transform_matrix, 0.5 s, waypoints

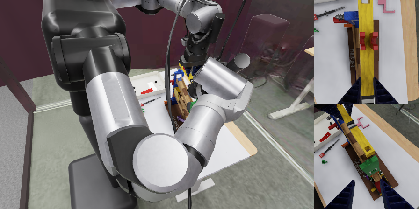R 331 -202 331, 32 61 -73, 79 -59 -15, 42. L 389 -25 299, 4 20 -98, 99 -14 1, 20. Camera -19 -605 821, 26 64 -72, 92 -38 0
right matrix: 0.520 0.793 0.317 0.331 0.528 -0.590 0.611 -0.202 0.671 -0.150 -0.726 0.331; gripper: 0.042
left matrix: 0.131 0.991 0.036 0.389 0.970 -0.135 0.202 -0.025 0.205 0.009 -0.979 0.299; gripper: 0.020

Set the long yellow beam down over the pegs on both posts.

right matrix: 0.520 0.793 0.317 0.331 0.528 -0.590 0.610 -0.202 0.671 -0.150 -0.726 0.331; gripper: 0.041
left matrix: 0.135 0.990 0.041 0.378 0.970 -0.140 0.199 -0.034 0.203 0.013 -0.979 0.298; gripper: 0.000
